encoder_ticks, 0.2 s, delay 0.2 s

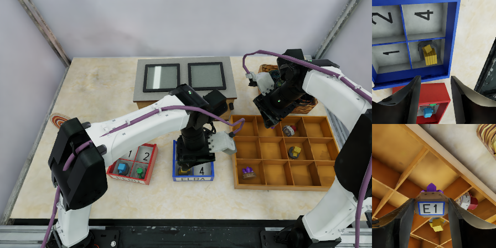R joints 4 106 85 -56 -8 -35, 369 -279 87, 19 16 -97, 63 -77 -1, 42. L joints -50 120 102 -74 14 37, 218 6 94, -20 -14 -97, -98 -3 21, 40. Camera -5 -5 709, 50 2 -87, 0 -100 -2
2090,3257,3010,1407,1957,1646,42,1475,3412,3214,1207,2205,2464,40

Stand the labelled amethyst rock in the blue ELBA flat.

2091,3249,3016,1401,1958,1647,31,1479,3403,3218,1204,2203,2468,40
